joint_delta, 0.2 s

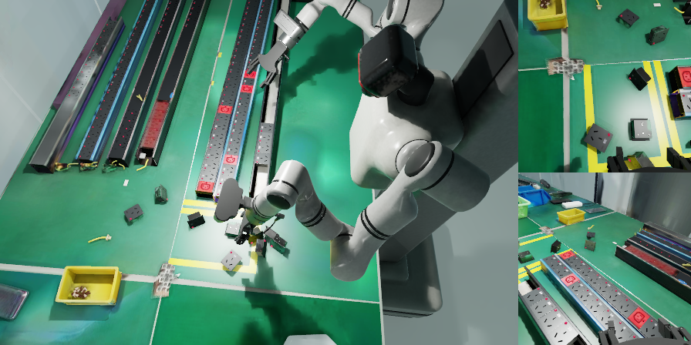R joints -4 94 -66 -92 -97 -77 111, 369 -310 191, 60 49 -63, 71 -69 15, 62. L joints -27 -116 81 113 157 114 -194, 350 209 143, 32 -10 -94, -10 -99 7, 62. Camera 262 546 1014, 6 -51 -86, -99 -11 0

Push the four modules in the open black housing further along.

R527473485534507472467500 L447478517504515589441500
